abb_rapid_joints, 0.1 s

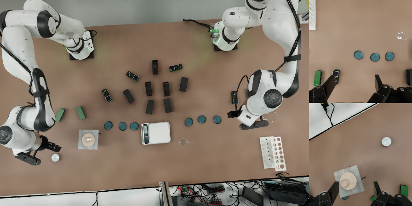R joints -5 8 -2 -102 8 121 13, 652 -577 357, 21 8 -97, -38 -91 -16, 68. L joints -2 -5 -13 -111 1 112 -19, 555 407 391, 11 -1 -99, 8 -100 2, 74. Camera 584 -39 1525, -11 1 -99, 7 100 0
T_ROB_R: MoveAbsJ [-5.5,7.6,-2.2,-101.9,8.4,121.2,13.4], vmax, fine, tool0;
T_ROB_R: g_MoveTo 68.3;
T_ROB_L: MoveAbsJ [-1.7,-5.0,-12.5,-111.0,1.0,111.8,-18.7], vmax, fine, tool0;
T_ROB_L: g_MoveTo 73.6;

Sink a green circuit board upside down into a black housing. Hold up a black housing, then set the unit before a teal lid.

T_ROB_R: MoveAbsJ [-6.4,10.9,-3.0,-103.4,12.4,126.9,17.1], vmax, fine, tool0;
T_ROB_R: g_MoveTo 68.1;
T_ROB_L: MoveAbsJ [-3.3,-8.2,-15.2,-118.6,3.9,118.3,-25.5], vmax, fine, tool0;
T_ROB_L: g_MoveTo 74.3;
